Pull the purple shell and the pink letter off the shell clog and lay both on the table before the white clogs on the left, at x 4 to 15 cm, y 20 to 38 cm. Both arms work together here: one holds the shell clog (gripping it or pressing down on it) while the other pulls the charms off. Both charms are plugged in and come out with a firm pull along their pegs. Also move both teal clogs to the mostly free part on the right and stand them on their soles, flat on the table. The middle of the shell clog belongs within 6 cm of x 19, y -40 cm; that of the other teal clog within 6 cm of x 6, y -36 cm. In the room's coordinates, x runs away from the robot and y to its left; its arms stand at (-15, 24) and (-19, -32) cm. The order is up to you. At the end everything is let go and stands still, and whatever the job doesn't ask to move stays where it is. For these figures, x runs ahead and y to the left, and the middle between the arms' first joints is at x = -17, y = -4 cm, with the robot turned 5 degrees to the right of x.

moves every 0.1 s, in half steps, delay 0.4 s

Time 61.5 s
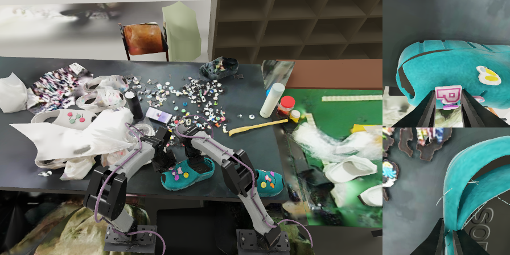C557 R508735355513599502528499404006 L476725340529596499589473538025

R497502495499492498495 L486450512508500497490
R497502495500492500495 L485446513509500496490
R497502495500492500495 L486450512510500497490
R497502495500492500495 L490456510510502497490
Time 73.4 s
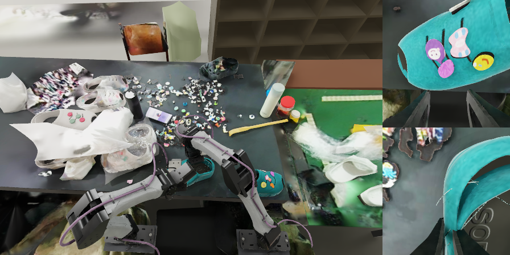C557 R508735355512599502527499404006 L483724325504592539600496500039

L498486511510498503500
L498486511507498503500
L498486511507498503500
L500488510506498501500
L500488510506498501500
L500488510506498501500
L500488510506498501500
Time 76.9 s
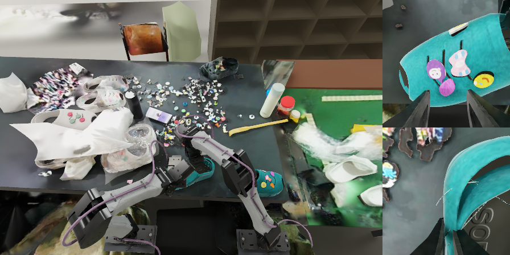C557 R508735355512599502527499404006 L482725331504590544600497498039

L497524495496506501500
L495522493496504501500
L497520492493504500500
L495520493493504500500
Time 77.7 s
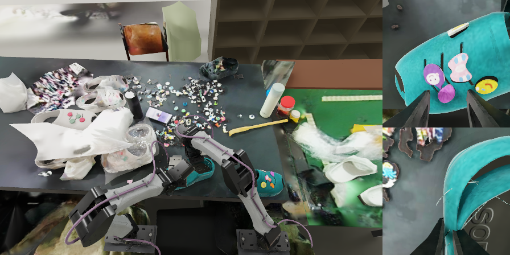C557 R508735355512599502527499404006 L482727332505589544600496497039

L497516492496504501500
L497516492496504501500
L497516492496504501500
L497516492496504501500
L497516492496504501500
L497516492496504501500
L498512494
L499506498
hold
L500504500
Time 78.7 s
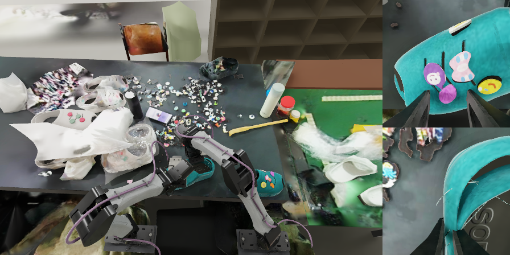C557 R508735355512599502527499404006 L482728331505590543600496496039

L499504498
hold
L499504498
L499504498
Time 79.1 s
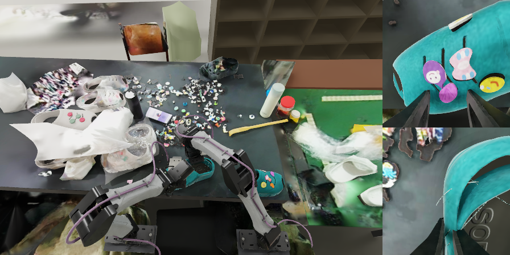C557 R508735355512599502527499404006 L482729331505590543600496495039

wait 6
L498504504
L499508506
L499510508
L499514508
L499514508
L499514508
L497512507500498500461
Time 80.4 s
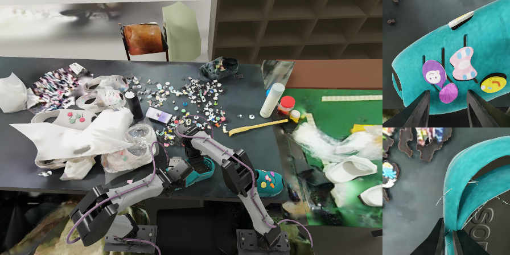C557 R508735355512599502527499404006 L482729331506591542600496495039

L497512507500498500461
L496512505500498503482
L498512504498498501482
L498512504498498501482
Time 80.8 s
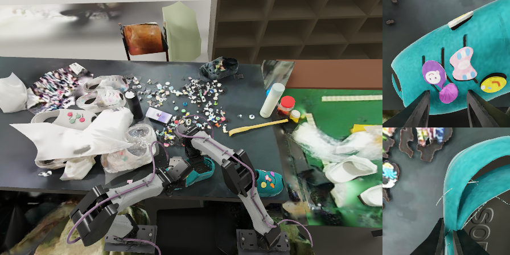C557 R508735355512599502527499404006 L482729331506591542600496494029

L497508502
L497504500
L498494497
L497484495
L496474491
L496466488
L497456485
L496448483
L494442482
L497448485
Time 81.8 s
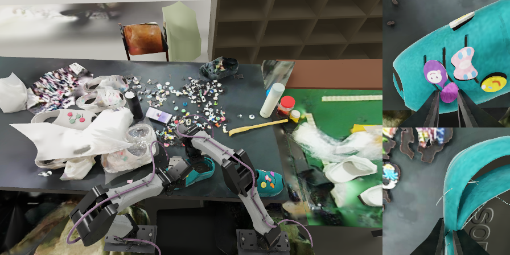C557 R508735356512599502527499404006 L482729331506591542600496494019

L499454488
L501458492
L503460493506498498490
L504460495506498498490
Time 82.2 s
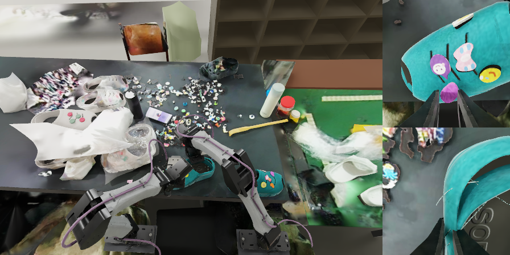C557 R508735355512599502527499404006 L481725329505591540600497495019

L503458498508496497490
L503454498507496495490
L503460500507496495490
L504464502508496497490
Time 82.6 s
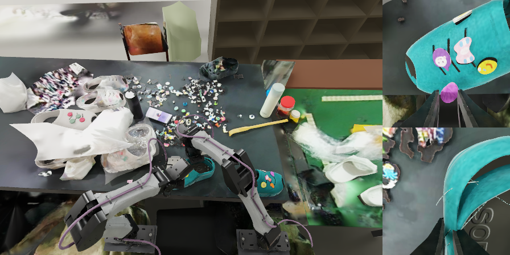C557 R508735355512599502527499404006 L480722327504592539600498494019

L504470502508498497490
L505472504508498497490
L505472504507498495490
L506472505508496494490
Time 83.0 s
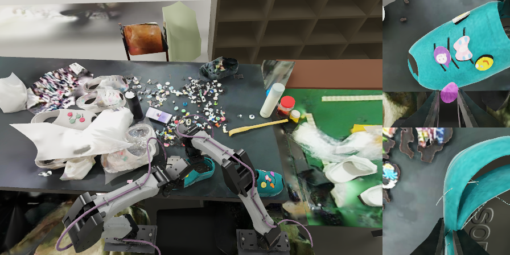C557 R508735355512599502527499404006 L480720327504592539600498495019

L506472505508498494490
L506472505508498494490
L506472505509498496490
L506474505508498497490
L506474505508498497490
L506474505508498497490
L506474505507498495490
L494476509507498495490
L482482513505496497490
L453492521502498499490
L431504527
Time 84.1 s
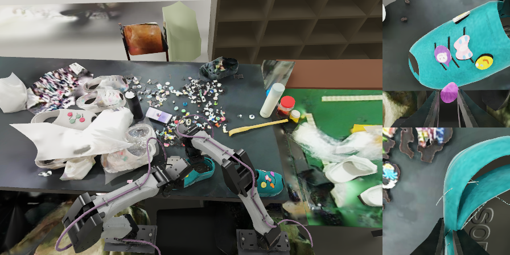C557 R508735355512599502527499404006 L480719326504592539600498495019

L441510517
R500492500 L446512514496508501490
R500482500 L447512518494510499490
R500480500 L454512518494508499490
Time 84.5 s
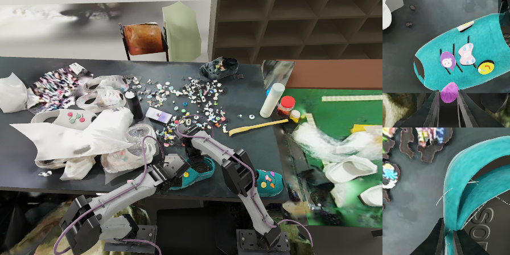C557 R508735355512599502527499404006 L476718329504591541600497497019

R502456503 L447516515496510501490
R503430508500502500495 L447518515497514500490
R499428513 L455516512497512500490
R512426521504504502495 L453522506499512498490
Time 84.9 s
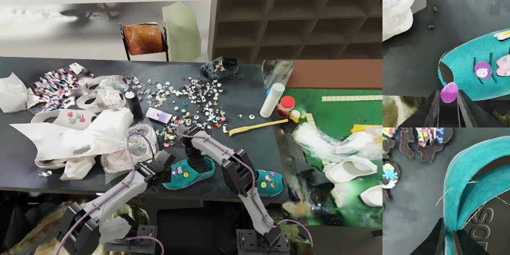C557 R508735355513599502527499404006 L465720333501593538600499500019

R533432526503510500495 L454532501498512497490
R541436530503512500495 L452536498498510497490
R553444541504514502495 L450540496499510498490
R566458544503516500495 L456540497500512497490
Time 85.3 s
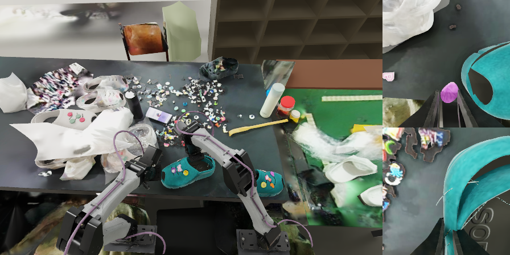C557 R508729355513599501526497404006 L455723335499594534600501500019

R572466547503518500495 L454544494500512497490
R577470546504518502495 L462540498502512499490
R577474546507516503495 L472536502503512498490
R578476540507514503495 L478534503503512498490
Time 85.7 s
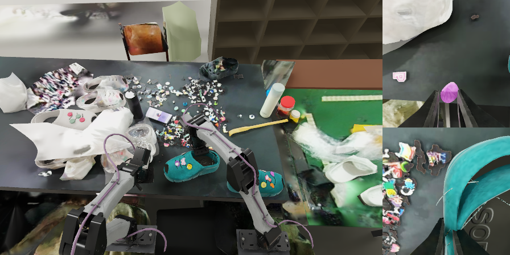C557 R515723360514599499519497402006 L445730333499595530600501500019

R555476529507508503495 L486528505502508496490
R556470531510508503495 L493526505503508498490
R560464533512508504495 L500524507505508497490
R574464536512510504495 L499528506504506495490
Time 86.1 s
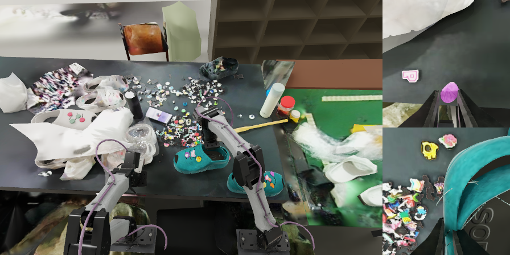C557 R528722366514599496506495400006 L437737331499596528600502498019

R560460533515508504495 L499522506502504496490
R564454535518508504495 L500522507
R565450533518506504495 L502522506505504497490
R575446533520506503495 L501526502
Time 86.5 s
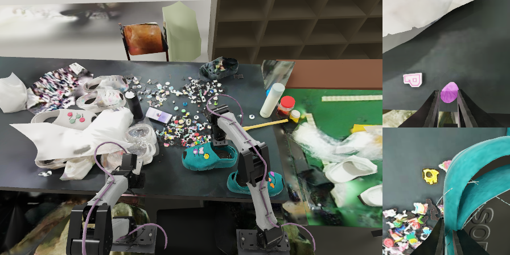C557 R539724368515598491499491400006 L435742331499596528600502496019

R559446532520504503495 L501520502
R568446530520506503495 L502514506
R570448529520506503495 L503510508
R581450528518506502495 L503512505
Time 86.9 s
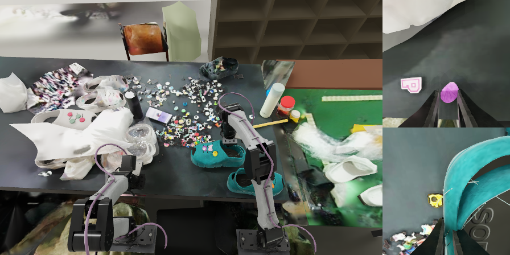C557 R551726370514598489491490401006 L434745331499596528600502495019

R563448526518504502495 L506510501
R569448527520504501495 L504508499
R571448523520504501495 L504506499
R581448524519506499495 L504504499
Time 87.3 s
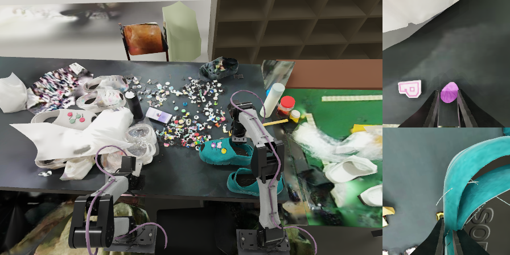C557 R562725372513598488484490402006 L433747332499596529600502495019

R568448523519504499495 L506506498
R572450522519504499495 L506506498499500496516
R575450523520502498495 L506506498499500496516
R585450523519504496495 L505504497499500496514
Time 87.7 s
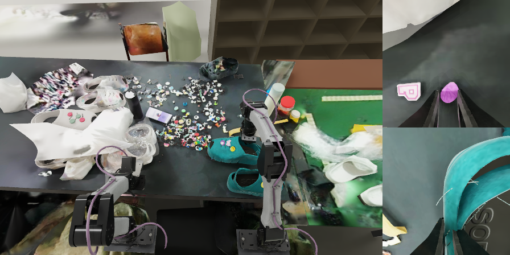C557 R574725373512599487478490403006 L433748332499596530600502495019

R569450525519502496495 L506504498
R573456524519502496495 L506504498
R576464524518502494495 L506504498
R582470523517502496495 L506504498
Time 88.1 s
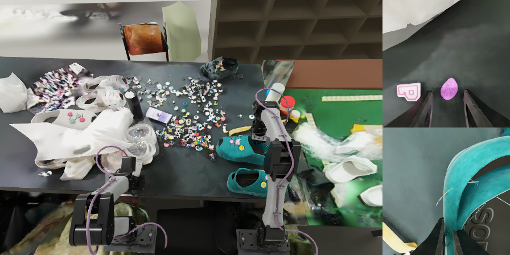C557 R585725372510599487473490404006 L433748332499596529600502495033

R576476524515502494495 L506494498
R569484525515502494495 L505486497
R543488526513498494495 L503460498
R525486524511496495495 L502434499
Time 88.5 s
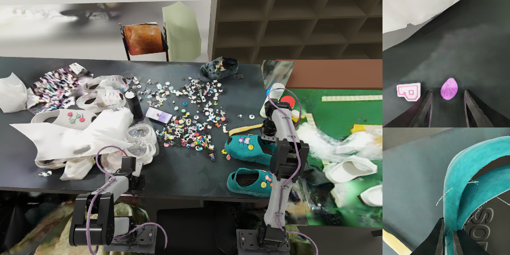C557 R596725372509599488468491406006 L433748332499596529600502495033

R513482525511494495495 L502410506
R510476525513494494495 L502406503
R511476526513496494495 L501428492
R510476525513496494495 L501444484492500499500
